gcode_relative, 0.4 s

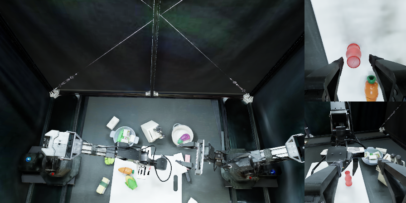R 23 -122 236, 15 99 -3, 99 -15 -1, 59. L -4 17 65, -3 -23 -97, -99 14 0, 44. Camera -216 17 1256, 44 -2 -90, 2 -100 2

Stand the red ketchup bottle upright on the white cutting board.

T1 G91 G1 X0.0 Y-0.6 Z-0.6 A0.0 B0.0 C0.0 S60.0
T2 G91 G1 X0.6 Y0.5 Z5.0 A0.0 B0.0 C0.0 S60.0
